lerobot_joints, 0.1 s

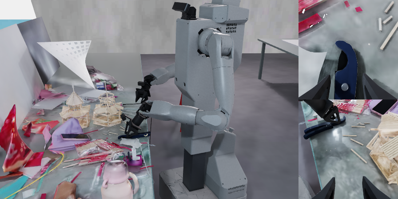R joints 43 -37 -8 125 -17 -13 33, 338 -234 128, 60 65 -47, 74 -67 1, 39. L joints 8 26 -44 -104 67 38 -52, 508 37 25, 57 -14 -81, -12 -99 8, 44. Camera 981 1692 881, -33 -88 -34, -94 35 0
{"right_j1.pos": 43.5, "right_j2.pos": -37.5, "right_j3.pos": -7.9, "right_j4.pos": 124.8, "right_j5.pos": -16.9, "right_j6.pos": -12.7, "right_j7.pos": 32.8, "right_grip.pos": 43, "left_j1.pos": 7.6, "left_j2.pos": 25.9, "left_j3.pos": -43.5, "left_j4.pos": -103.8, "left_j5.pos": 67.1, "left_j6.pos": 38.3, "left_j7.pos": -51.5, "left_grip.pos": 49}

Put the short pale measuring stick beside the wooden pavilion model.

{"right_j1.pos": 43.5, "right_j2.pos": -37.5, "right_j3.pos": -7.9, "right_j4.pos": 124.8, "right_j5.pos": -16.9, "right_j6.pos": -12.7, "right_j7.pos": 32.8, "right_grip.pos": 44, "left_j1.pos": 7.7, "left_j2.pos": 25.9, "left_j3.pos": -42.1, "left_j4.pos": -107.5, "left_j5.pos": 69.0, "left_j6.pos": 40.9, "left_j7.pos": -53.9, "left_grip.pos": 50}
